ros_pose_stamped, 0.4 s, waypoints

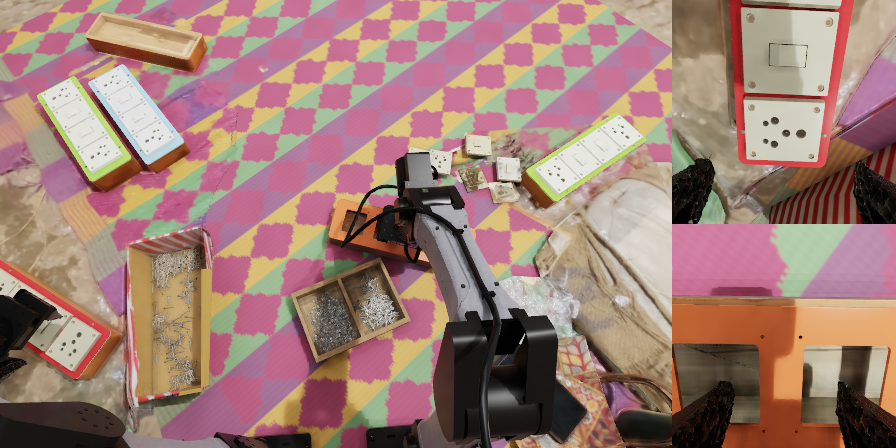R 387 -159 54, 18 -6 -98, -31 -95 0, 63. L 222 491 133, 5 6 -100, 85 -52 1, 84. Camera 145 -1 764, 36 -3 -93, -7 -100 0
right_pose: {position: {x: 0.3872, y: -0.1594, z: 0.0542}, orientation: {x: 0.983, y: -0.158, z: 0.093, w: 0.017}}
right_gripper: {position: 0.0625}
left_pose: {position: {x: 0.2215, y: 0.4910, z: 0.1326}, orientation: {x: -0.871, y: -0.490, z: -0.034, w: 0.014}}
left_gripper: {position: 0.0836}

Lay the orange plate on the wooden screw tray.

right_pose: {position: {x: 0.3893, y: -0.1593, z: 0.0512}, orientation: {x: 0.983, y: -0.158, z: 0.093, w: 0.015}}
right_gripper: {position: 0.0615}
left_pose: {position: {x: 0.2214, y: 0.4901, z: 0.1625}, orientation: {x: -0.869, y: -0.489, z: -0.063, w: 0.029}}
left_gripper: {position: 0.0839}
